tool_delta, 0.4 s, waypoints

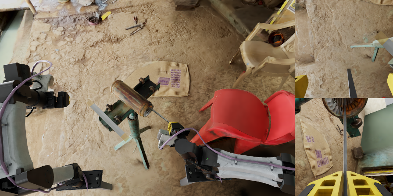R 105 730 296, -33 28 90, 25 -89 37, 4. L -396 591 342, -2 91 42, 100 0 7, 94. Camera 1583, -1 86 52, 100 1 0

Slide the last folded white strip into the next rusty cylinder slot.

R508503505500501500499 L500500500
